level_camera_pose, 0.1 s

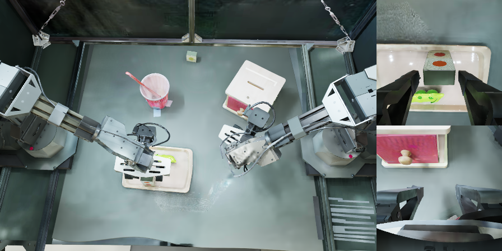R 183 881 331, 34 75 57, 85 1 -52, 45. L -134 884 200, 0 100 0, -100 0 7, 49. Camera 955, -1 92 38, 100 1 0
R546720333534575557585501448045 L466721300500600500400500507049

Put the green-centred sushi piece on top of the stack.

R546720333534575557585501448046 L467713301502600500400502508050
